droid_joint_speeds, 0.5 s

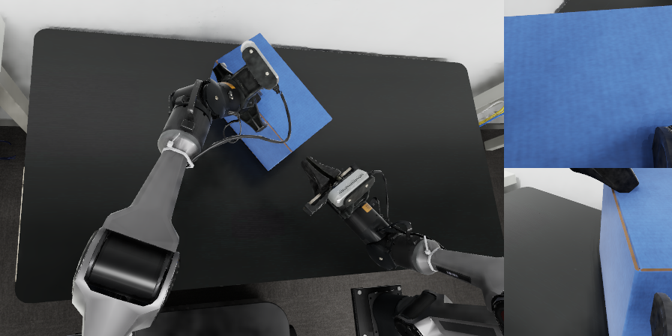R joints 28 95 -17 -4 -59 1, 321 -118 166, 81 52 -27, 53 -85 -1, 4. L joints -24 121 -94 -48 35 65, 466 -22 179, 35 -64 -68, -88 -48 0, 0. Camera 163 197 850, 22 -27 -94, -12 -96 25

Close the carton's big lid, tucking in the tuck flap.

[0.00, 0.00, 0.00, 0.00, 0.00, 0.00, 0.97, 0.15, -0.44, 0.28, 0.09, 0.22, -0.03, 1.00]
